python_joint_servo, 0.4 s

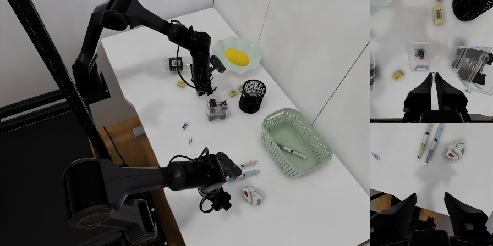R joints -4 72 -36 7 50 -25, 206 -296 108, 14 10 -99, 31 -95 -5, 64. L joints -34 118 -91 2 63 -36, 356 72 74, 5 -2 -100, 1 -100 2, 7. Camera 38 -514 883, 21 50 -84, 92 -40 -1
right.servo_j([-0.064, 1.254, -0.628, 0.120, 0.881, -0.438])
right.gripper.move(0.064)
left.servo_j([-0.593, 2.065, -1.589, 0.035, 1.092, -0.622])
left.gripper.move(0.007)

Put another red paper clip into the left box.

left.servo_j([-0.490, 2.135, -1.721, 0.022, 1.158, -0.653])
left.gripper.move(0.001)
